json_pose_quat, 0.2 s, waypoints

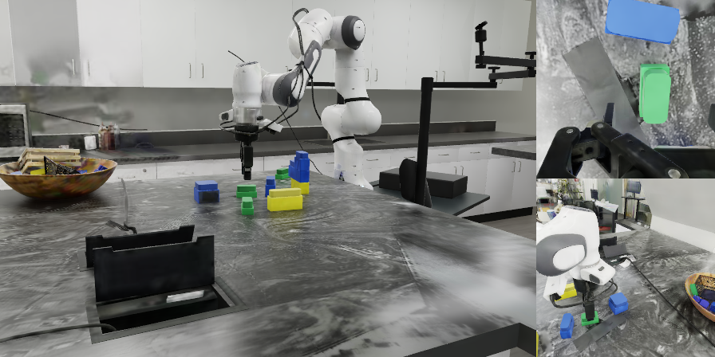R 535 -33 62, 0 -1 -100, 66 75 0, 88. Camera 1552 961 325, -73 -65 -18, -67 75 1
{"arm": {"position": [0.535, -0.033, 0.062], "rotation": [0.001, 0.352, 0.936, -0.003], "gripper": 0.088}}

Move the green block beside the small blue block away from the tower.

{"arm": {"position": [0.535, -0.034, 0.060], "rotation": [0.001, 0.351, 0.937, -0.003]}}
